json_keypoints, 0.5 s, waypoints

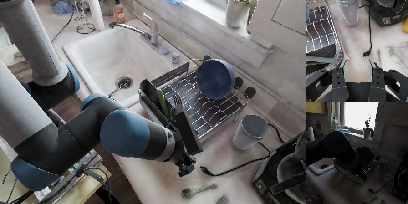R 230 -533 171, 50 -28 -82, -57 -82 -7, 42. Camera 5 -588 683, 47 39 -79, 64 -77 0
{"arm": {"points": [169.0, -498.8, 269.3, 247.4, -507.4, 173.6, 211.9, -557.8, 169.1]}}

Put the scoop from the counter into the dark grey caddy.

{"arm": {"points": [114.0, -544.4, 186.3, 187.5, -559.9, 87.7, 150.9, -609.9, 87.8]}}
